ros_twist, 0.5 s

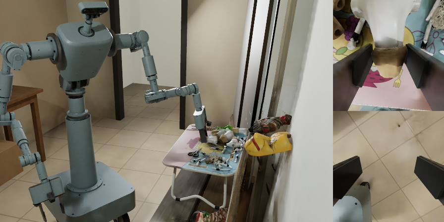R 443 -396 -203, 35 1 -94, -1 -100 -2, 88. L 700 420 65, 17 13 -98, 58 -82 -1, 49. Base. Camera 1853 -854 855, -71 61 -34, 65 76 0

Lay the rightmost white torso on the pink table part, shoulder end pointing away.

right_twist: {linear: {x: 0.000, y: -0.001, z: 0.000}, angular: {x: 0.00, y: 0.00, z: 0.00}}
right_gripper: {position: 0.088}
left_twist: {linear: {x: -0.254, y: 0.011, z: -0.032}, angular: {x: 0.00, y: 0.01, z: -0.56}}
left_gripper: {position: 0.006}
cmd_vel: {linear: {x: 0.000, y: 0.000}, angular: {z: 0.000}}
